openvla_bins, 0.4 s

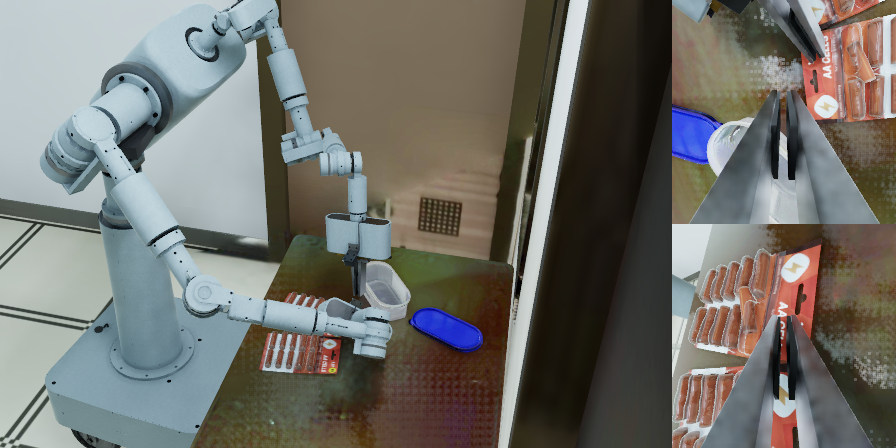R 3 242 1868, -26 19 94, 88 45 15, 4. L 55 154 1871, 3 95 31, -88 -13 45, 4. Camera 1277, 0 -83 -56

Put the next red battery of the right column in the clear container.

128 128 128 128 128 128 14 102 138 124 127 113 133 55
